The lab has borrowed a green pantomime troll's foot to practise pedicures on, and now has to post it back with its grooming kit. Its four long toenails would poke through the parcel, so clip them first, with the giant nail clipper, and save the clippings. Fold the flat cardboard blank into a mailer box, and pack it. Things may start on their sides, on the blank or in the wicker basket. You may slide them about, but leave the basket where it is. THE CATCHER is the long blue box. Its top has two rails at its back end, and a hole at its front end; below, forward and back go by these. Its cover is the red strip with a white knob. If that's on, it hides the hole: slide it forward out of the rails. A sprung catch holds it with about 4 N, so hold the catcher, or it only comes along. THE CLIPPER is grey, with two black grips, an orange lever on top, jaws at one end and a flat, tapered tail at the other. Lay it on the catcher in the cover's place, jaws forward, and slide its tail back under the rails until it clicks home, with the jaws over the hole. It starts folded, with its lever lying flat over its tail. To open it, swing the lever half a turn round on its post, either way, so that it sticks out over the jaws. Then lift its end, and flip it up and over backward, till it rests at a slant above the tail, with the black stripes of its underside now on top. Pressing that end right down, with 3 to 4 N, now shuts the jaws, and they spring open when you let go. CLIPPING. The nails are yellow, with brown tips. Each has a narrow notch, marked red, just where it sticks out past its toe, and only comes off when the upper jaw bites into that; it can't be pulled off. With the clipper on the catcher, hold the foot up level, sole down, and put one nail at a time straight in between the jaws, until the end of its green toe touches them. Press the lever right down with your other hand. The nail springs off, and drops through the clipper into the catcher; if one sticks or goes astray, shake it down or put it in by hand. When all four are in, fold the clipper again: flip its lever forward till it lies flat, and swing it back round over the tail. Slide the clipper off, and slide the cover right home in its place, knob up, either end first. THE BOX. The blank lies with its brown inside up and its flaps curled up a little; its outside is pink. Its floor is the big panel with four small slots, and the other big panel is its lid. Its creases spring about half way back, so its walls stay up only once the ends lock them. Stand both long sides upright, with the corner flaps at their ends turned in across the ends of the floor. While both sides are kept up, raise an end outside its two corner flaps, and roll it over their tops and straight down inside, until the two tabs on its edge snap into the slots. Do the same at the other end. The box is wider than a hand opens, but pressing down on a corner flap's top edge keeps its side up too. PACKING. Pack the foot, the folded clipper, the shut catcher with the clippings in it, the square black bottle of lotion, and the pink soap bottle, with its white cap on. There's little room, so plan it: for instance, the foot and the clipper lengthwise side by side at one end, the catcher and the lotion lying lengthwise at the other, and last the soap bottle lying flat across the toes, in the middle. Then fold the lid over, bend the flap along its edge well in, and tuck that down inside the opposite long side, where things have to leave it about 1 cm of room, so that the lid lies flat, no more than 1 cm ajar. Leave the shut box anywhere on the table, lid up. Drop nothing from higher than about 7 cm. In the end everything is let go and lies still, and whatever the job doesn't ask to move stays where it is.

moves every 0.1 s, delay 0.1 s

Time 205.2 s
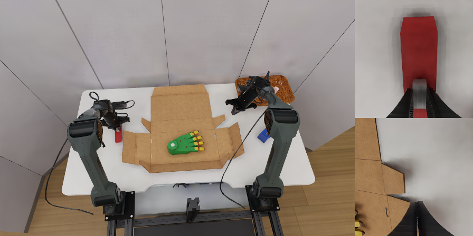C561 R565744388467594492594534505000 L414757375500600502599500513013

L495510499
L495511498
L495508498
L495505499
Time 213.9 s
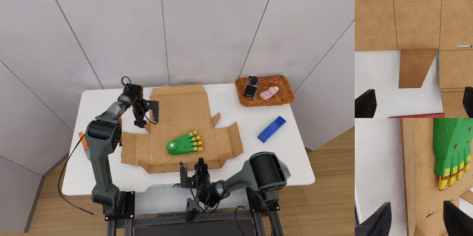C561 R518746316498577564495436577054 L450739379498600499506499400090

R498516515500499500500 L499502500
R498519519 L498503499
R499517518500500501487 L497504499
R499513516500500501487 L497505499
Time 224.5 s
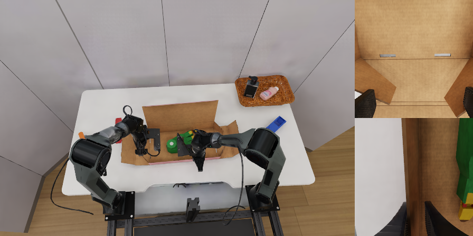C561 R516752331500600501493499600016 L452745347501600502509502400091

R500500498 L496510491495501503500
R500500498 L496510491495501503500
R500500498 L496510491495501503500
R500490498 L496510491495501503500
R500481498 L496510491495501503500
R500468499 L496510491495501503500
R497457502 L496510491495501503500
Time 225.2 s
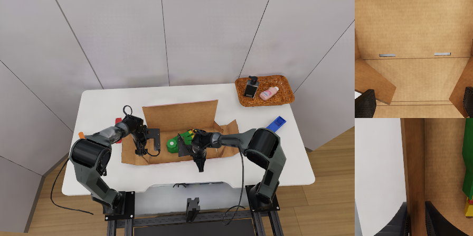C561 R518750329503600499493501600016 L452746347501600502509502400091

R502460505500507503500 L496509491495501503500
R508467507499513504500 L497508493496501502500
R516480509498519504500 L497507494497501502500
R520488511497524504500 L497507494497500502500
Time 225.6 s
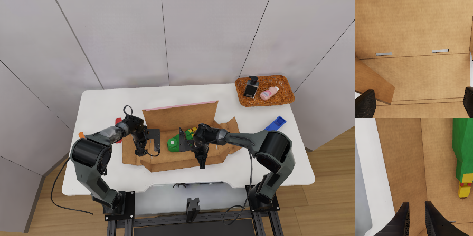C561 R519740331501600499500501600016 L452746346500600501509501400091

R523493510497525503500 L497507494497500502500
R524495509497526503500 L497507494497500502500
R524495509497526504495 L497507494497501502500
R524495510497526504495 L497507494497501502500
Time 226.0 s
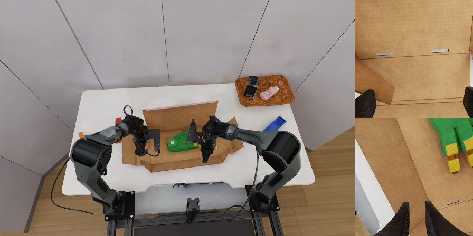C561 R527738335498600496526504596015 L452746346500600501509501400091

R523495510498525504500 L497507494497501502500
R523495510498525504500 L497507494497501502500
R522495510498525504500 L497507494497501502500
R522495511498526505500 L497507494497500502500
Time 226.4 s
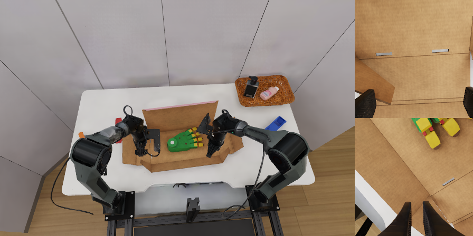C561 R535738338495600494552508585012 L452746346500600501509501400091

R522495512498526505500 L497507494497500502500
R522495512498526505500 L497507494497501502500
R522495512499525504500 L497507494497501502500
R522495512499525504500 L497507494497501502500
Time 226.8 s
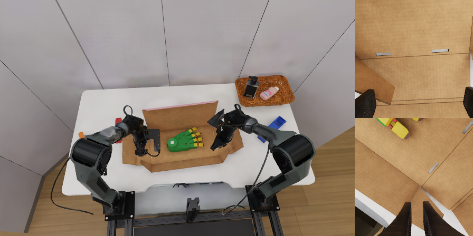C561 R543737342491599493573512567012 L452746346500600501509501400091

R523495512499525504495 L497507494497500502500
R523496512499526504495 L497507494497501502500
R523496512499526504500 L497507494497501502500
R523496511498526504500 L497507494497501502500
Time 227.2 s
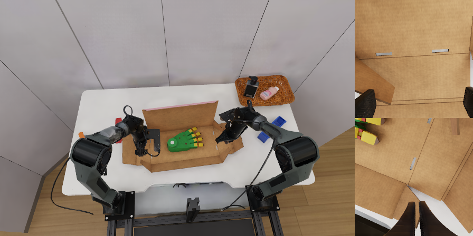C561 R551737346486599493588515544004 L452746346500600501509501400091

R526496512498525505500 L497507494497500502500
R528496512498524506500 L497507494497500502500
R531498511499519508496 L497507494497501502500
R533499509499514510500 L497507494497501502500
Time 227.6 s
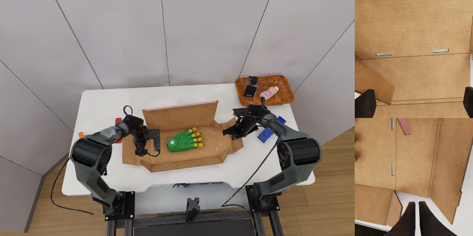C561 R561737350481598496596520518002 L452746346500600501509501400091

R535503506499507512500 L497507494497501502500
R537507504499503514500 L497507494497501502500
R529514504501500513500 L497507494497500502500
R521519504502499511500 L497507494497500502500
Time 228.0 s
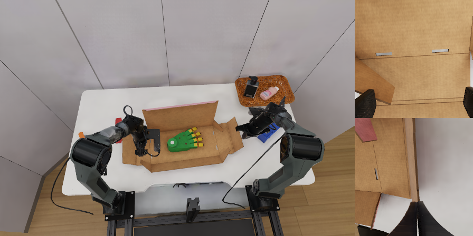C561 R573740352469595495595531507000 L452746346500600501509501400091

R511515504502499507500 L497507494497501502500
R505516504502500504500 L497507494497501502500
R503516504502501503500 L497507494497501502500
R502517504502501503500 L497507494497501502500
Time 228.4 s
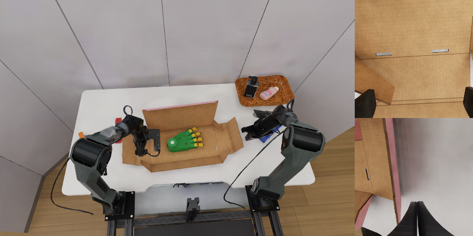C561 R577745352462592494592539508000 L452746346500600501509501400091

R501515503 L497507494497501502500
R501512503 L497507494497500502500
R501510503 L497507494497500502500
R501509503 L497507494497501502500
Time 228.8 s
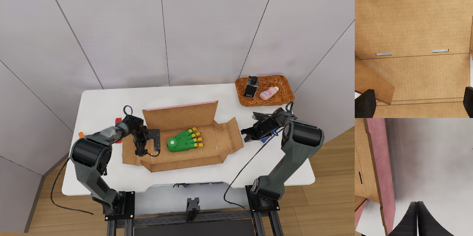C561 R577750352460591494591540508000 L452746346500600501509501400091

R502509503501501501500 L497507494497501502500
R502509503 L497507494497501502500
R502507502 L497507494497501502500
R501504503 L497507494497501502500
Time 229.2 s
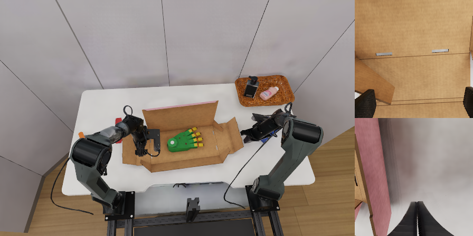C561 R577753352459591494591541508000 L452746346500600501509501400091

R501501503 L497507494497500502500
R501500502 L497507494497500502500
R501500502 L497507494497501502500
R501500502 L497507494497501502500
R501500502 L497507494497501502500
R501500502 L497507494497500502500
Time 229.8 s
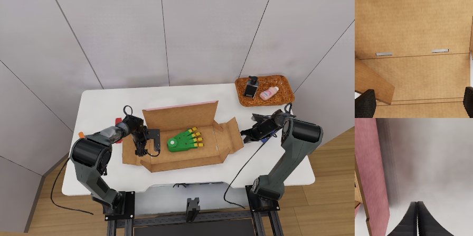C561 R577754353459591494591541508000 L452746346500600501509501400091

R501500502 L497507494497500502500
L497507494497501502500
L497507494497501502500
L497507494497501502500
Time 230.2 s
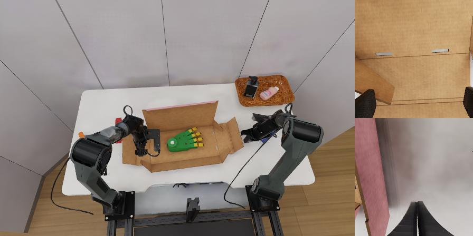C561 R578754353459591495591541508000 L452746346500600501509501400091

L497507494497501502500
R501491500 L497507494497501502500
R503482500 L497507494497500502500
R504468500 L497507494497500502500
R506457500 L497507494497501502500
R506460500 L497507494497501502500
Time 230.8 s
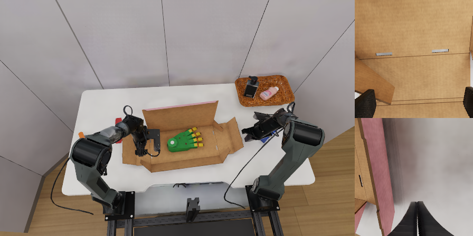C561 R578749353458591496591542507000 L452746346500600501509501400091

R504462498500498500500 L497507494497501502500
R502462496501496499500 L497507494497500502500
R493468492505491495514 L497507494497500502500
R485476489508487492506 L497507494497501502500
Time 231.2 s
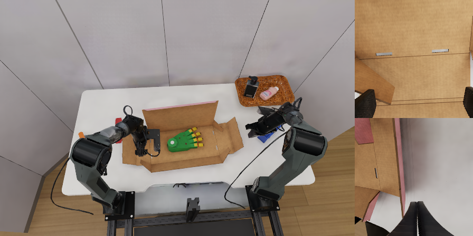C561 R579737353459591497590542509002 L452746346500600501509501400091

R477487486510483490500 L497507494496501502500
R474494485511482488500 L497506495494502502500
R475498487512481487506 L496505495493502502500
R475498488513481487506 L497504497493502501500
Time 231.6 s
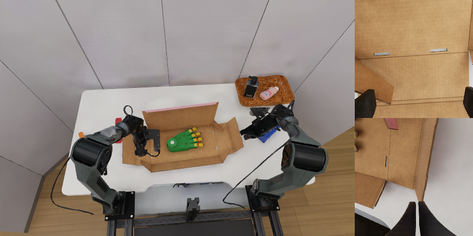C561 R571733348467594500590532530004 L452746345499600499508499400091

R476498488513482488505 L498503499494502500500
R475498488514482488500 L499503501495502500500
R475498489514482488500 L499502501495502500495
R475498490514482488500 L499502502495501500495
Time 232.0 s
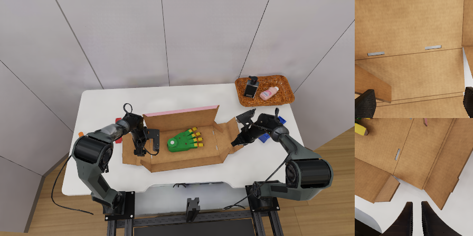C561 R562733342478597507584515553009 L451746345499600493505493400090

R475497491515482488505 L500502502495501500500
R475497491515483489505 L500502501495502500500
R475496492515483489505 L500502502496502500500
R474496492515483489500 L500502502496502499500
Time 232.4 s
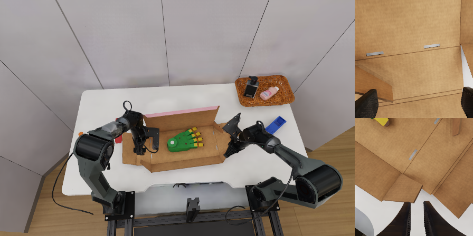C561 R553733337487598517571497571014 L451746345499599489504489401086

R473495492516483490500 L500502503496502499500
R472495492516483490500 L501502504496502499500
R472495493516483491505 L501502504496502500494
R472496492515483490505 L501502504496502500494
